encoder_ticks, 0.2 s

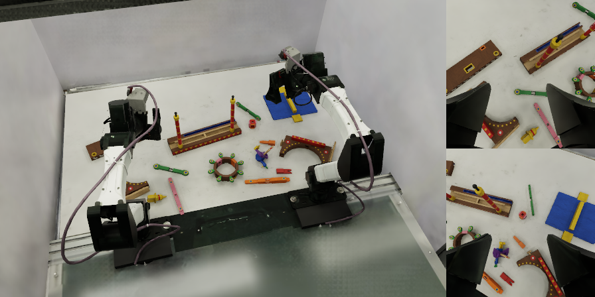R joints 2 58 59 -34 -24 -9, 298 -234 264, 76 41 -50, 44 -90 -8, 85. L joints -8 47 44 -27 16 5, 268 227 225, 80 -37 -48, -39 -92 5, 85. Camera -595 162 1148, 61 -14 -78, -22 -98 0
2068,2713,2722,1660,1781,1946,85,1962,2579,2553,1736,2229,2106,85

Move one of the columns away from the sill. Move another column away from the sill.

2068,2758,2492,2047,1578,1886,46,1900,2571,2302,2123,2301,2114,45
